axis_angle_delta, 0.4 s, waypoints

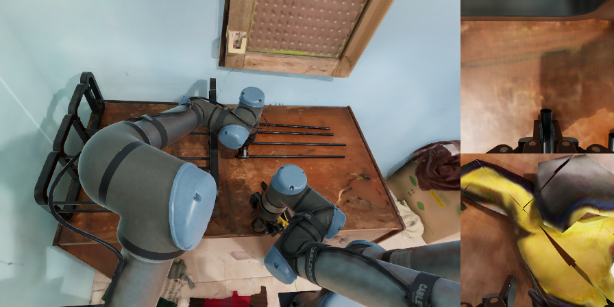R 291 -200 21, 0 1 -100, -88 -47 -1, 68. L 564 -155 16, 0 0 -100, 100 0 0, 10. Camera 4 8 856, 56 -12 -82, -7 -99 10

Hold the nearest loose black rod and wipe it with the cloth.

right position: 0.0 0.0 0.0; rotation: -0.74 0.66 -0.12 0.3; gripper: 6.8
left position: 0.0 0.0 0.0; rotation: -0.37 -0.66 0.66 0.1; gripper: 0.0
